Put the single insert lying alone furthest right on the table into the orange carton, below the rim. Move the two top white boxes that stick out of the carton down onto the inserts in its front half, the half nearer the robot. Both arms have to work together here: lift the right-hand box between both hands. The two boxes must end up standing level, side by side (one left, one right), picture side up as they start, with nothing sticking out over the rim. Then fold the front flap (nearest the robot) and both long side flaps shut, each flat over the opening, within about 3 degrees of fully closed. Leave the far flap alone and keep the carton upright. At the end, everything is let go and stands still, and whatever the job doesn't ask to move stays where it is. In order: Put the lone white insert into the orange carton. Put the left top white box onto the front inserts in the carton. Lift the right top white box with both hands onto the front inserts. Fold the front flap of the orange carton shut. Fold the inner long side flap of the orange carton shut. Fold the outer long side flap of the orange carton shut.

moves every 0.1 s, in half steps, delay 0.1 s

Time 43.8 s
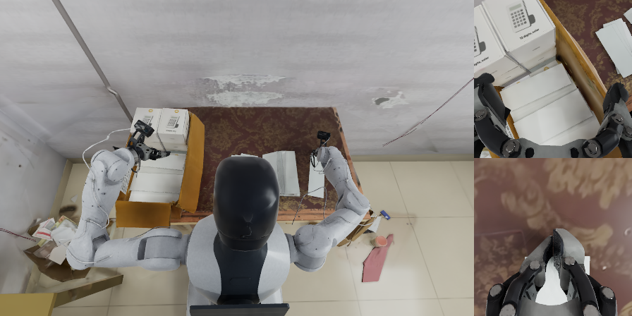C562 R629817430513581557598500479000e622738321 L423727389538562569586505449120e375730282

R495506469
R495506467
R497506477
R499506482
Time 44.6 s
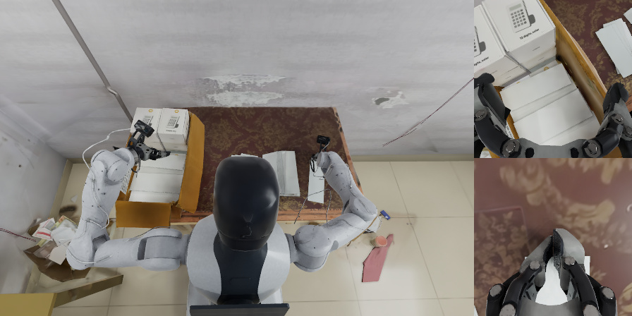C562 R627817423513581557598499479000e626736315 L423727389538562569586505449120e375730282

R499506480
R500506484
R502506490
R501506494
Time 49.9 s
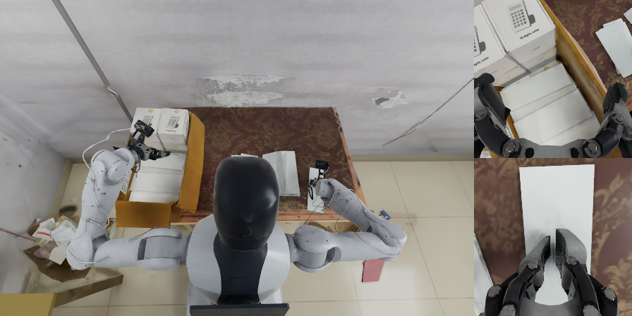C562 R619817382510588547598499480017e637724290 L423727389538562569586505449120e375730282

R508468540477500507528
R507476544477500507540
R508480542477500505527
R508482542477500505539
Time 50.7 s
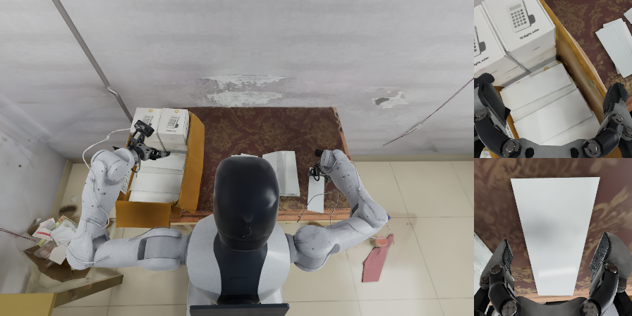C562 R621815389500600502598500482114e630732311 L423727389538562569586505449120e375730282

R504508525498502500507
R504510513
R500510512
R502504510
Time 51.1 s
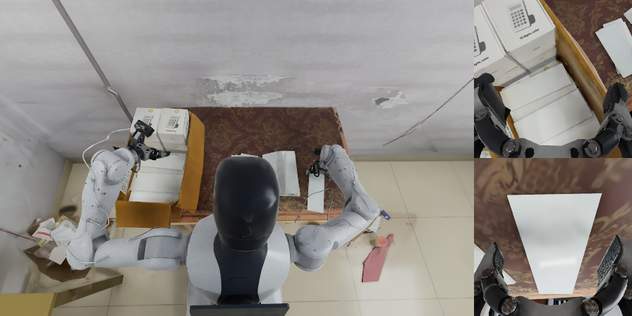C562 R621818391500600500598500481120e626734317 L423727389538562569586505449120e375730282

R502502510
R500502512
R500504510
R500504510
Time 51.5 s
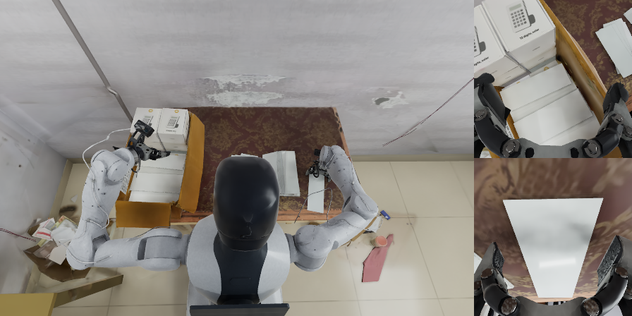C562 R621820391500600500598500481120e626734318 L423727389538562569586505449120e375730282

R500498510e499490508
R498494512e499490508
R502490512
R502490512
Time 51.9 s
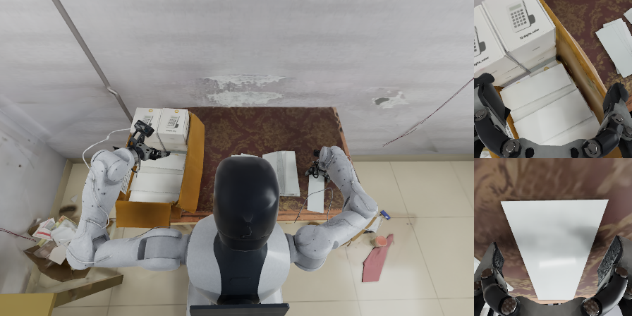C562 R621821391500600499598500481120e625733318 L423727389538562569586505449120e375730282

R502490512
R502492512
R502494510
R501494506
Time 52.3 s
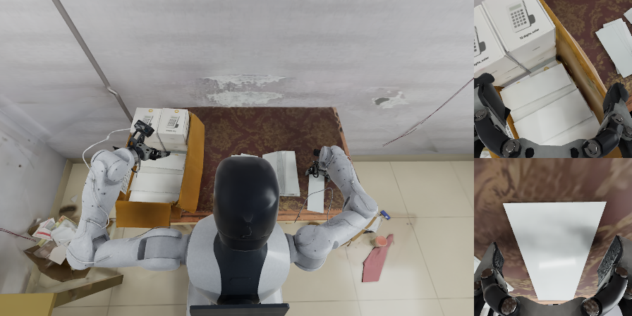C562 R621820391500600500598500481120e625733318 L423727389538562569586505449120e375730282

R499496504
hold
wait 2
R500500500500500500493
R500500500500500502493
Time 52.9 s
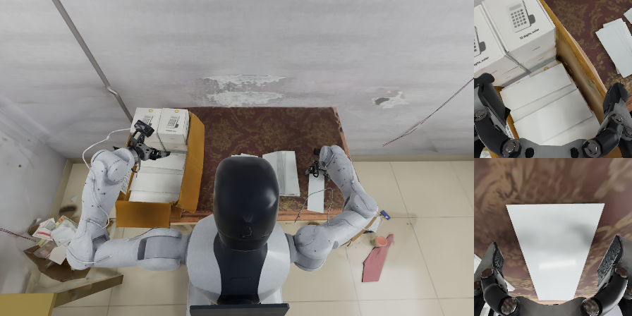C562 R621820392500600501598500481118e625733318 L423727389538562569586505449120e375730282

R500500500500500502486
R500500500498500500486
R500500500498500500486
R500500500500500500486
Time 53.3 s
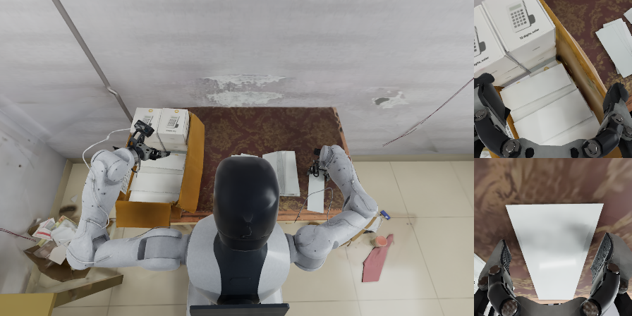C562 R621820392500600501598500481100e625733318 L423727389538562569586505449120e375730282

R500502498500500500486
R500502498500500500486
R505502497498500500486
R503504496498500500486
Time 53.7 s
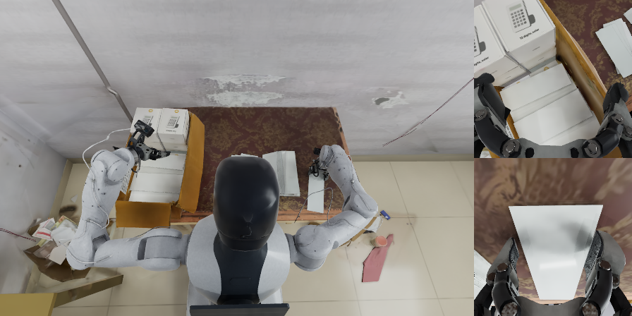C562 R621819393500600501598501481082e625733318 L423727389538562569586505449120e375730282

R501506496498500500487
R499506496498500500489
R499506496498500500493
R499506496498500500493
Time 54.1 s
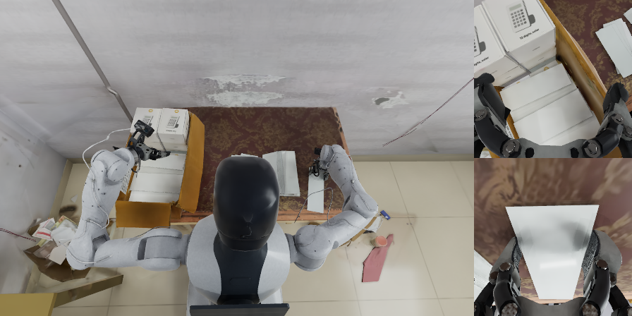C562 R621819393500600501598501481080e625733318 L423727389538562569586505449120e375730282

R499506496498500500493
R499506496
R501506496
R499506496
R499506496
R499506496
R499506496
R499506496
R499506496
R499506496
R499506496
R499506496
R499506496
R500506486
R500506476
R501506466
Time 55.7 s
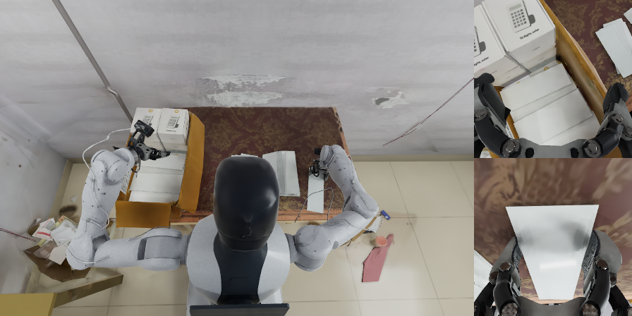C562 R621819391500600502598501481080e626733317 L423727389538562569586505449120e375730282

R502506460
R503506454
R503506454
R503506454
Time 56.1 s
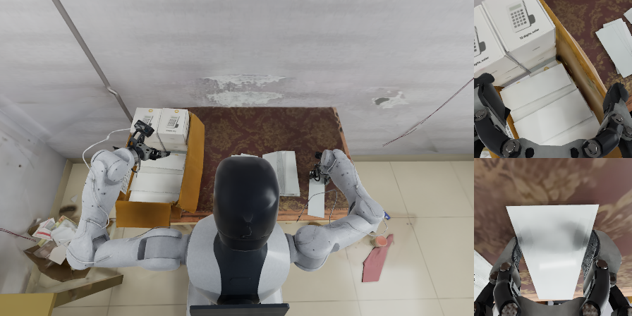C562 R622819384500600502598501481079e630731311 L423727389538562569586505449120e375730282

R503506452
R503506452
R503506452
R503506454
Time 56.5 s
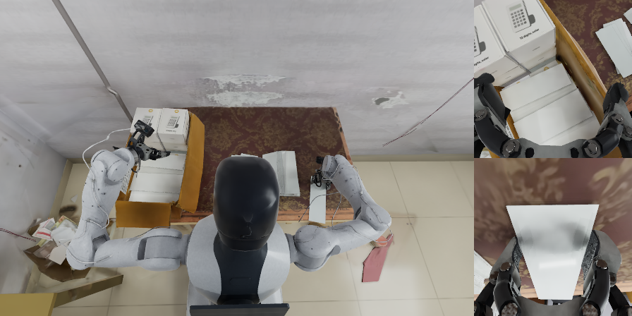C562 R622819377500600502598501481079e633729304 L423727389538562569586505449120e375730282

R504506460
R503506468
R501506478
R501506480
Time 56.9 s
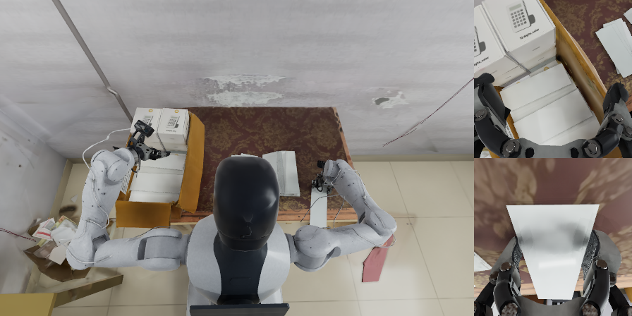C562 R622819372500600502598501481079e635728300 L423727389538562569586505449120e375730282

R501506478
R502506476
R502506476
R502506476
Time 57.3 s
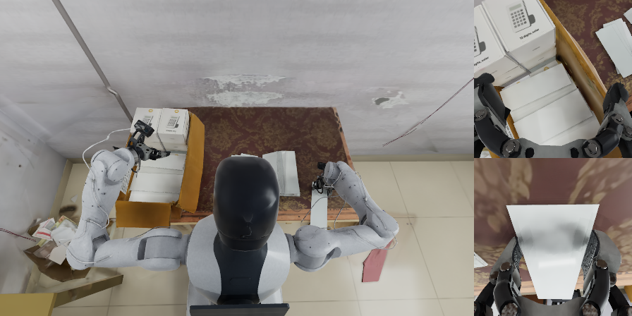C562 R623819369500600502598501481079e635727298 L423727389538562569586505449120e375730282

R501506480
R500506486
R502506490
R501506492
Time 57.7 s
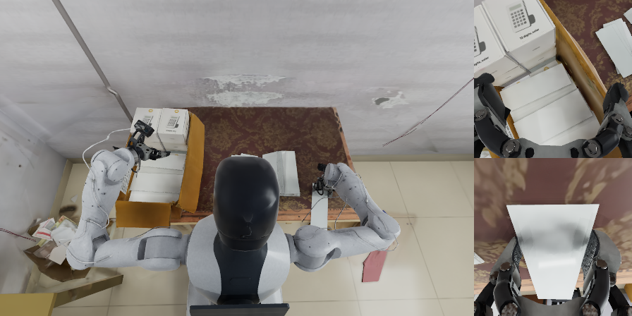C562 R623819368500600502598501481079e636726297 L423727389538562569586505449120e375730282

R499506492
R499506492
R501506492
R501506492
R499506492
R499506492
R501506492
R501506492
R499506492
R499506492
R501506492498500500525
R501506492498500500525
R501504496498500500517
hold
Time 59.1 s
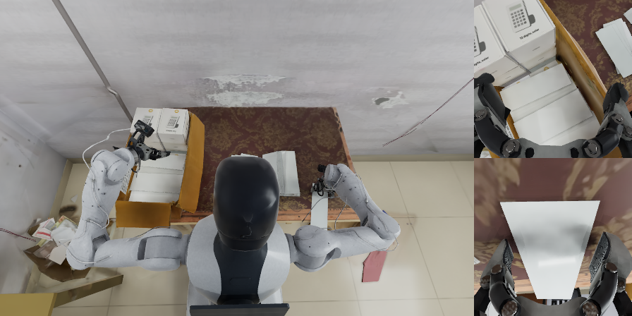C562 R623820366500600500598500481102e636726296 L423727389538562569586505449120e375730282

R499498504
R499498504
R499498504
R499472504515498496500
R501446504529496492500
R504448501532488487500
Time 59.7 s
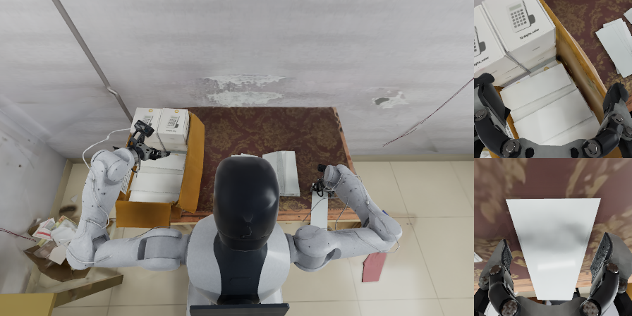C562 R623815367502599510598499482103e637724292 L423727389538562569586505449120e375730282

R505464497527480484500
R499478492523476481495
R502486490521476481495
R500490490521474481495
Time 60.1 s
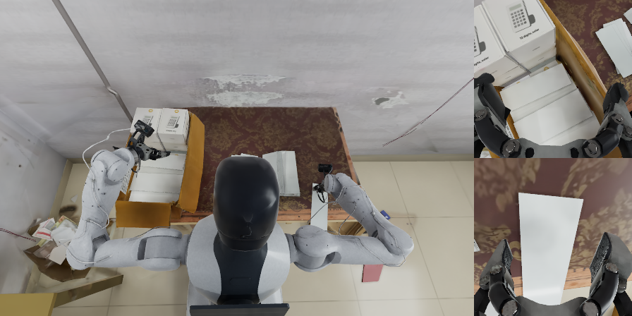C562 R624809368512594531599488497099e638718281 L423727389538562569586505449120e375730282

R502490490521474481500
R500492488519474481500
R502492488517474480500
R500492488517474480494
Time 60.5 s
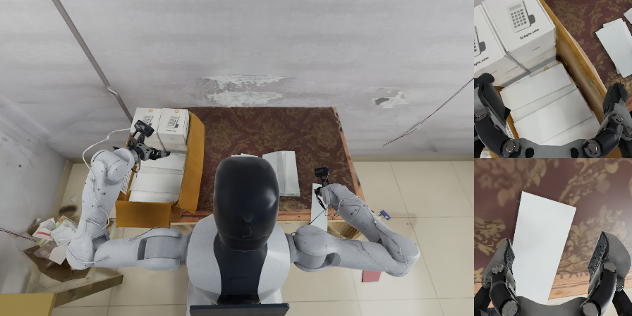C562 R624806367518586548595473512097e638714274 L423727389538562569586505449120e375730282

R502492488519474481495
R500494486519474481494
R502496484517476480500
R500496484517476480495
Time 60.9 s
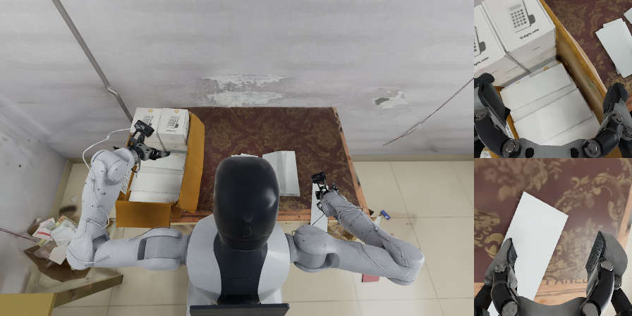C562 R625804367519574565587456524089e637709269 L423727389538562569586505449120e375730282

R500496484517476478500
R499496480517476478500e496474497
R497496477517476478500e496476501
R498498471517476478494
